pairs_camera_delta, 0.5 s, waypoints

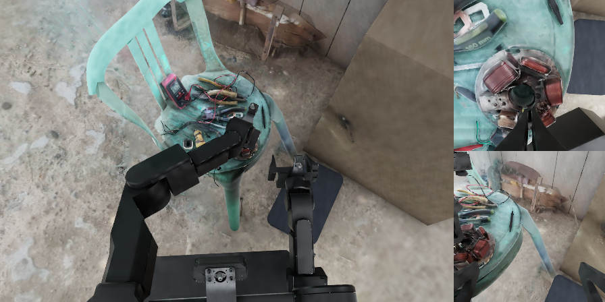R 196 23 1128, -5 -74 67, 100 -3 3, 99. L 57 -36 1208, 11 16 98, 91 38 -17, 3. Camera 1180, 1 -36 -93

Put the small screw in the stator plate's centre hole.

R: position x=-1 y=-1 z=-2 grip=-1 | L: position x=-1 y=-9 z=+5 rotation rx=+2.3 ry=-0.5 rz=+0.0 grip=-2
